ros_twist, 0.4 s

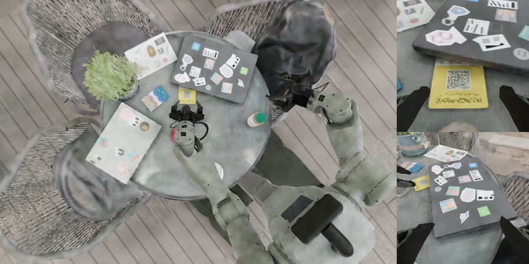R 353 -293 193, 78 23 -58, 28 -96 -2, 82. L 563 -17 45, 54 -52 -66, -70 -72 -1, 82. Camera 378 86 1230, 4 -4 -100, -68 -74 0

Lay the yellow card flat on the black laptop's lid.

right_twist: {linear: {x: 0.000, y: 0.000, z: 0.000}, angular: {x: 0.00, y: 0.00, z: 0.00}}
right_gripper: {position: 0.082}
left_twist: {linear: {x: 0.027, y: -0.034, z: -0.064}, angular: {x: 0.08, y: -0.07, z: 0.03}}
left_gripper: {position: 0.082}
